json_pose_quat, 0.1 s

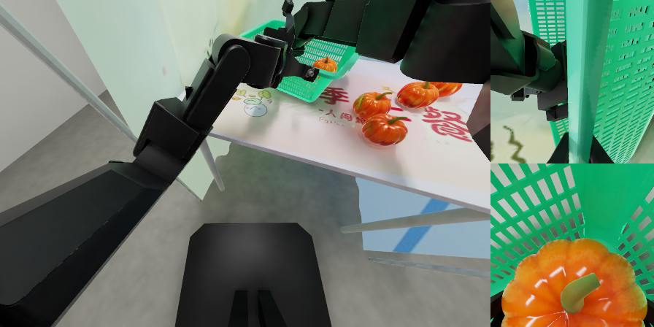R 852 -99 31, 56 37 -74, 41 -90 -15, 87. L 653 -70 104, 86 -40 -32, -25 21 -95, 13. Base. Camera 218 28 288, 50 0 -87, -1 -100 0
{"right": {"position": [0.852, -0.099, 0.031], "rotation": [0.141, -0.916, -0.170, -0.334], "gripper": 0.087}, "left": {"position": [0.653, -0.070, 0.104], "rotation": [0.336, -0.410, 0.700, -0.479], "gripper": 0.013}, "base": [0.000, 0.000, 0.000]}

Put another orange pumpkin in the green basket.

{"right": {"position": [0.852, -0.099, 0.029], "rotation": [0.139, -0.917, -0.170, -0.332], "gripper": 0.098}, "left": {"gripper": 0.009}}
